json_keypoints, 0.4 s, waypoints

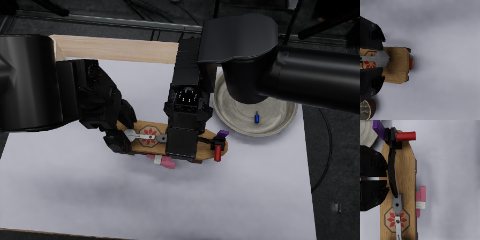R 414 24 131, -1 0 -100, 7 100 0, 6. L 391 157 133, -2 -24 -97, 100 -2 -1, 32. Camera 155 21 759, 41 3 -91, 7 -100 0
{"right": {"points": [414.8, 23.7, 251.4, 412.8, 11.0, 131.4, 414.5, 36.7, 131.4]}, "left": {"points": [392.8, 185.7, 249.8, 416.5, 156.5, 133.0, 364.7, 157.5, 133.7]}}

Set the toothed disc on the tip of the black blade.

{"right": {"points": [414.5, 24.0, 251.3, 412.4, 12.1, 131.3, 414.0, 36.4, 131.3]}, "left": {"points": [392.7, 182.8, 244.0, 400.7, 154.0, 127.3, 380.7, 154.4, 127.6]}}
